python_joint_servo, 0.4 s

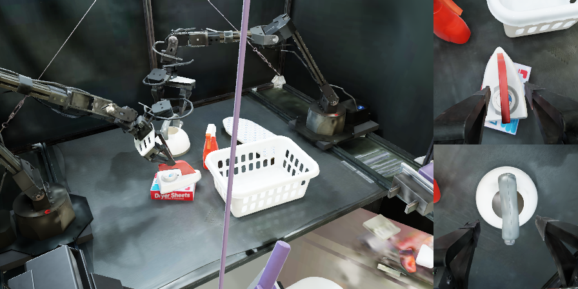R joints -28 34 -32 14 81 -67, 198 34 143, -16 19 -97, 78 63 0, 61. L joints 3 -20 54 -34 19 43, -22 133 122, -17 -64 -75, -97 23 2, 37. Camera -778 414 699, 73 -41 -55, -49 -87 0
right.servo_j([-0.485, 0.599, -0.564, 0.248, 1.420, -1.162])
right.gripper.move(0.061)
left.servo_j([0.048, -0.351, 0.936, -0.585, 0.338, 0.747])
left.gripper.move(0.037)

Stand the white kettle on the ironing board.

left.servo_j([0.044, -0.388, 0.889, -0.489, 0.388, 0.646])
left.gripper.move(0.038)
